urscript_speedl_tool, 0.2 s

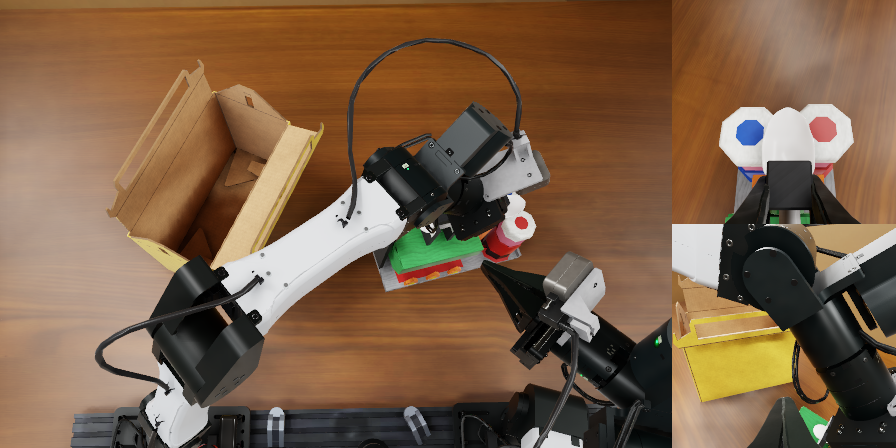R 161 579 137, -71 17 68, 69 -2 72, 0. L 214 728 270, 64 75 16, 29 -5 -96, 20. Camera 917, 0 95 31, 100 0 0

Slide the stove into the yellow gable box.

speedl(in_tool([0.000, 0.000, 0.000, 0.00, 0.00, 0.00]), a=5) # right
rq_move(255) # right
speedl(in_tool([0.127, -0.028, -0.266, 0.39, 0.29, -0.24]), a=5) # left
rq_move(255) # left
